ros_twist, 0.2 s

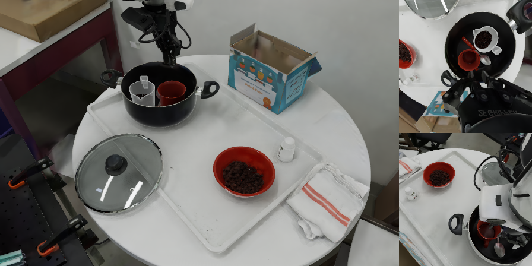R 651 177 173, 3 -9 -100, 2 100 -9, 26. Camera 197 -524 711, 44 54 -72, 78 -62 2

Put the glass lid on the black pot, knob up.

twist: {linear: {x: -0.127, y: -0.076, z: -0.016}, angular: {x: 0.03, y: 0.05, z: 0.00}}
gripper: {position: 0.036}
